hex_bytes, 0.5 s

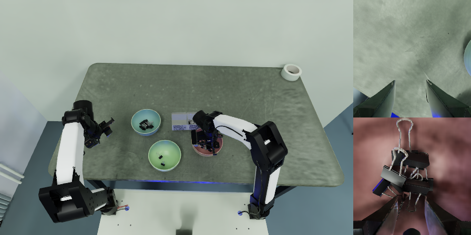R 188 895 462, 21 97 12, -4 -11 99, 29. L -301 759 408, 1 97 24, 76 -16 63, 35. Camera 922, 1 83 56, 100 -1 0

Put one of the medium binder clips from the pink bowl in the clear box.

7F78077FB80D7FB7F1FFF8008008008008008009CC
